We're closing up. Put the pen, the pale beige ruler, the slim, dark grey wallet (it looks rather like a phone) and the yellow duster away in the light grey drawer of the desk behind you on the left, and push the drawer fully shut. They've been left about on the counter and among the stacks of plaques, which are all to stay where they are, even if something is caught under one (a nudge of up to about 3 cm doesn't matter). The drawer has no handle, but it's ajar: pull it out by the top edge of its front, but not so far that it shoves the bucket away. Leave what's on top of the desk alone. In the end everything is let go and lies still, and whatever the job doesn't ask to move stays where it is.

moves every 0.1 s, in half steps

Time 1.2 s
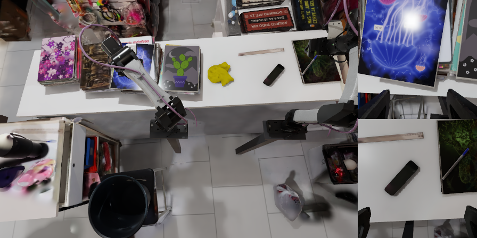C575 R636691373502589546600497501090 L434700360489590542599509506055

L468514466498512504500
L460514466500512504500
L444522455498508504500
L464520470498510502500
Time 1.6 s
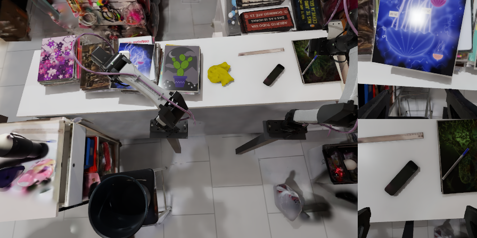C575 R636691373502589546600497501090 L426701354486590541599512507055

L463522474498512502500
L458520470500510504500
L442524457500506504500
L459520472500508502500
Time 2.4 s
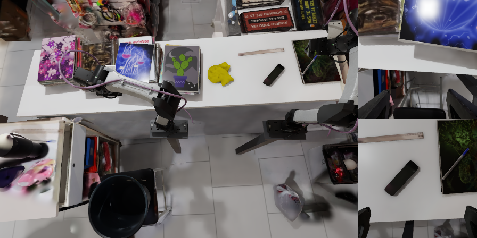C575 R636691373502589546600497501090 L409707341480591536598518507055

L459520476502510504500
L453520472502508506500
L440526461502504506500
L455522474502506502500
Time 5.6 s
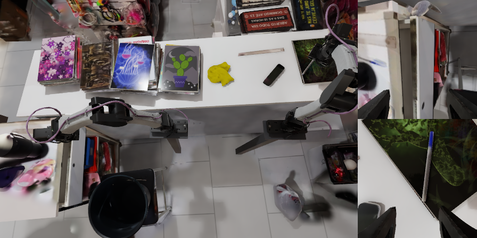C575 R662731388525590536584498445040 L342741296457588521590543507055

R527524511502518498500 L475514483
R524520509502516498500 L479512487
R522518509502514498500 L483510489504502502500
R522518507502514498500 L484510491
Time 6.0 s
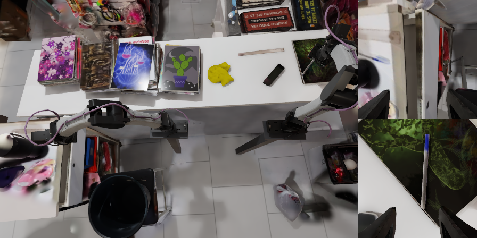C575 R664733390528589536580499441040 L339742293456587521589544507055

R520518505500514500500 L484510491
R520520505500514500500 L482512491504502500500
R516514503500510500500 L488510493
R514508503500508498500 L494508498
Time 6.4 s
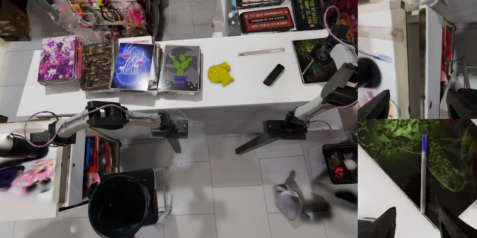C575 R666736391528589534578499438040 L337743292455587520589545507055

R512504501500506498500 L498506500
R510504499500506498500 L498504500
R510504499500506500500 L498506500
R508504498500506500500 L498504500
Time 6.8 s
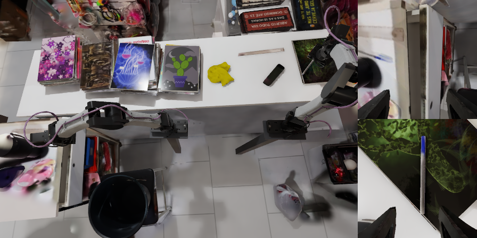C575 R666735391529589535578499437040 L336743292455587521589545507055

R508504498 L500504500
R504504498 L504504502
L504504504
L504502504
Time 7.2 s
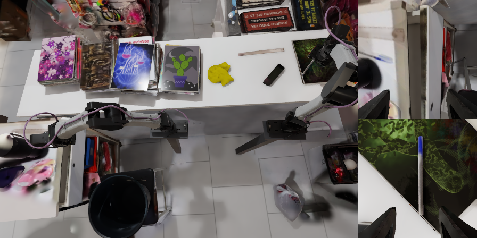C575 R667736391530589534577499436040 L336744292455586522589545507055

L502502502
hold
hold
hold
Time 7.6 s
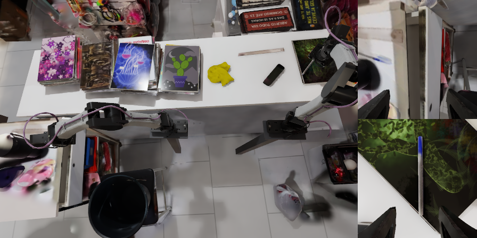C575 R667736391530589534576499436040 L337744292456587523589544507055

L490528499492496500486
L478556501484492499486
L470582498478488499492
L466596498474486497500
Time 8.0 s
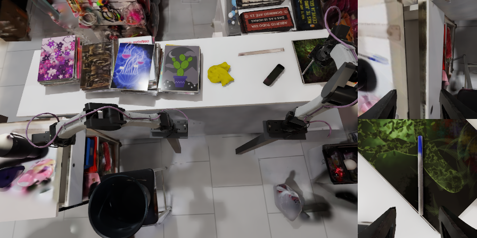C575 R667736390530589534576499436040 L334751292456588517590544506041

L468598498472484497500
L468586490474484499500
L465580486476484501500
L459574484478484503500
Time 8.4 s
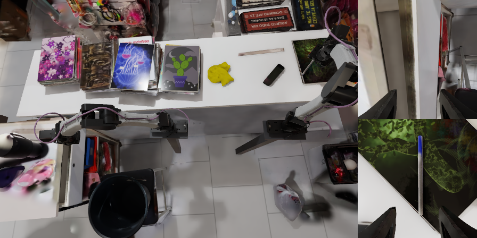C575 R667736390530589534576499436040 L331768293460591507592540505041

L463546484482486505500
L467536488486490505500
L471526488490492503500
L470522490492494506500
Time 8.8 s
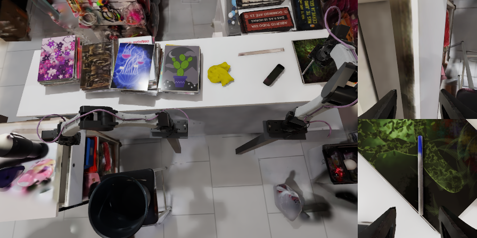C575 R667736390530589534576499436040 L327775292460592502592540506041

L478524493492494502500
L490522495494494500500
L490514497494494500500
L496506498496496500472
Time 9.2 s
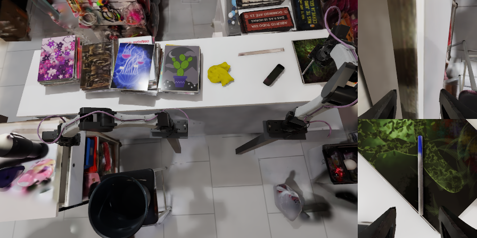C575 R667736390530589534576499436040 L325778291460592501591540507034

L496502500496496500472
L498502500496496500486
L498504500496498500490
L498502500496498500490
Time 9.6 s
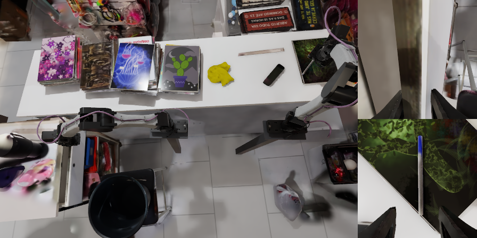C575 R667736390530589534576499436040 L325778291460592500591540508024

L498502500496498500490
R502526502508500492500 L528504501496500496490
R506552502517502485500 L560504505497500490490
R506554502521502481500 L570506506497500488490
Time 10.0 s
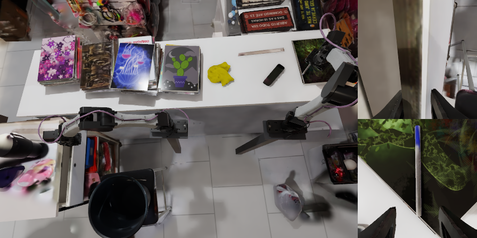C575 R667742388531589533576498435040 L326778291460592500591540508024

R513538517527502477500 L588504507499500484490
R520518535535502476500 L598504507499500480490
R518508539533500478500 L598504509499500480490
R514514537527500481500 L608504510499500476490
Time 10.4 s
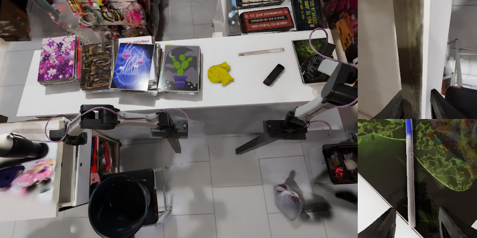C575 R668753386538584539575497434040 L335778292462593499592538508024

R512518537523500485500 L610506508499500474490
R508526530517498487500 L608506510501500474490
R505516524513498491500 L590506507501500476490
R503508522510498493500 L584504506501500478490
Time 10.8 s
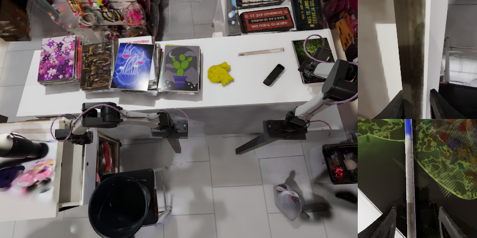C575 R669758388542580544574498433040 L345778293467594499594533508022

R503504522510498493500 L580504506501500478490
R499510518506498494500 L582506506501500478490
R497514512 L580506504501500478490
R497512512 L576506504501500478490
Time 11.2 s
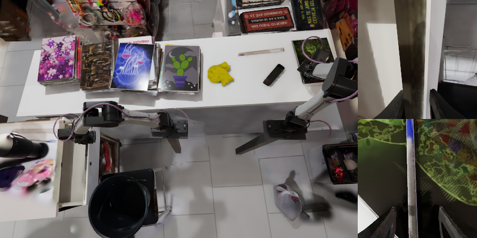C575 R670760389543578546574499433040 L350778293469595499595531508022

R497508512 L572506504501500478490
R497510510 L570506504501500480490
R496510508 L572506504501500478490
R496510508 L574506504501500478490
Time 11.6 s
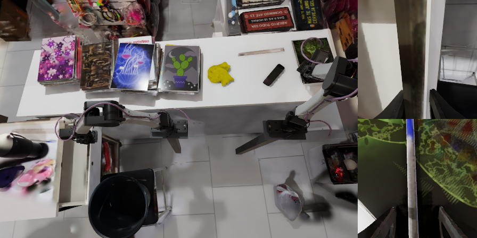C575 R670761389543577546574499433040 L352778293471596499595529508022

R496508508 L568506504501500480490
R496506508 L564506503501500480490
R494506506 L560506503503500480490
R494506504 L554506503503500482490
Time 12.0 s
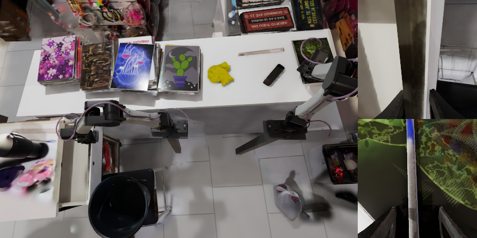C575 R670761390544577547574499433040 L354778293471596499595529508021

R494506504 L554506503503500482490
R494506504 L554506505503502482490
R494506504 L552506505503502482490
R494506500 L542506504503502484490
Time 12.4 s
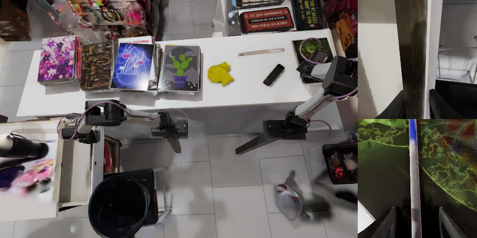C575 R670761391544576548574499433040 L357778294474597499596526508021

R496506498 L532506506503502486490
R496506498 L520506505502502492490
R496506496 L512506503500502494504
R496506496 L506506502
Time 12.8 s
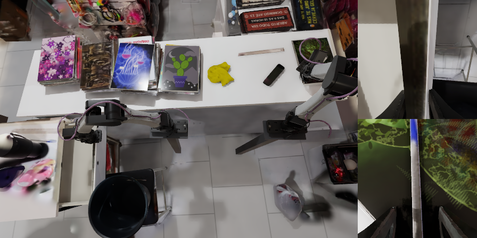C575 R670761391544576548574499433040 L360778294478598499597521508020

R496506496 L502504502
R496506496 L502504502
R496506496 L502504502
R496506496 L502504500
R496506496 L502504500
R496506496 L502504500
R496506496 L502504500
R496506496 L502504500
R496506496
R498506496
R498506496498500502460 L500504500500500500527
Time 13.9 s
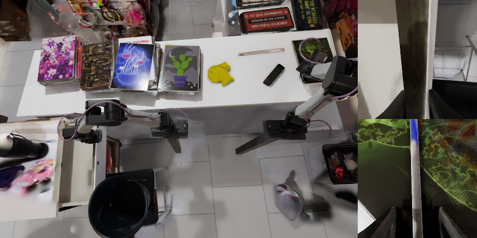C575 R670761391544576548574499433040 L360778294479598499597521508020

R498504496498500502460 L498504500500500500527
R502504494496502500483 L492502500500498504517
R502506492496502500493 L474490497499496512500
R504504492496502500493 L474490497499496512500
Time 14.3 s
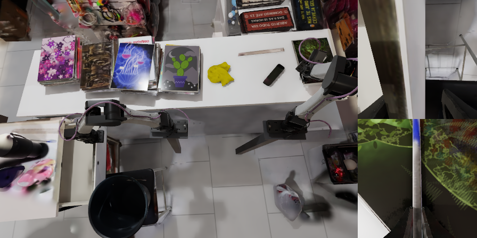C575 R669761392543576549575500434007 L364780294484599500599516506046

R504504492498502500493 L476490497499496512500
R502488492 L478468499499496512500
R498472494 L484448501499496510500
R490444491 L490424505499496510500
R483418489 L493400510499498510500
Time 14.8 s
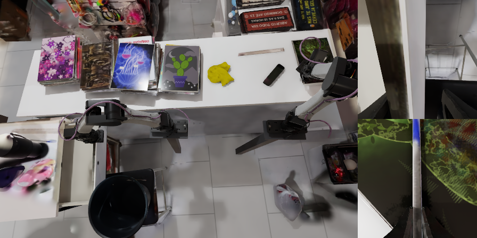C575 R668760388542579545575497434007 L364777294484599500598516507046

R472382493 L499382518499498510500
R466350504510502497493 L507380524500498508500
R453364516518494495493 L526400537500496504500
R439396517522486495493 L544418546500492502500
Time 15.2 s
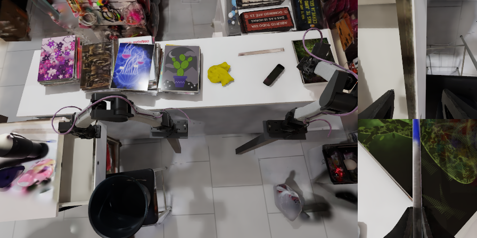C575 R659747385539581544579495438007 L366763299481598500598519507046

R426438506518480497493 L557432551500490500500
R446458507516484497493 L548448537500490500500
R445454511520484497493 L542448532500488502500
R439446519524480497493 L542446534500486504500
